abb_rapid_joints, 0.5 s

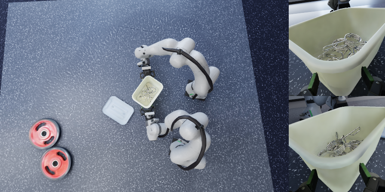R joints -18 45 2 -105 45 85 -156, 453 -232 82, -42 87 -27, 90 44 0, 88. L joints -86 41 53 -155 -153 90 154, 408 -16 79, 43 -86 -28, -89 -45 -1, 88. Camera 394 99 1445, 4 -13 -99, -96 -29 0
T_ROB_R: MoveAbsJ [-18.2,44.6,2.3,-104.7,44.7,85.1,-155.9], vmax, fine, tool0;
T_ROB_R: g_MoveTo 87.6;
T_ROB_L: MoveAbsJ [-85.9,40.7,53.0,-155.1,-153.1,90.4,154.2], vmax, fine, tool0;
T_ROB_L: g_MoveTo 87.6;

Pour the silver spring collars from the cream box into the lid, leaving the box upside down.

T_ROB_R: MoveAbsJ [-18.2,35.1,5.9,-113.7,49.8,84.9,-141.7], vmax, fine, tool0;
T_ROB_R: g_MoveTo 87.2;
T_ROB_L: MoveAbsJ [-81.8,36.2,64.0,-155.9,-133.2,82.6,144.9], vmax, fine, tool0;
T_ROB_L: g_MoveTo 87.3;
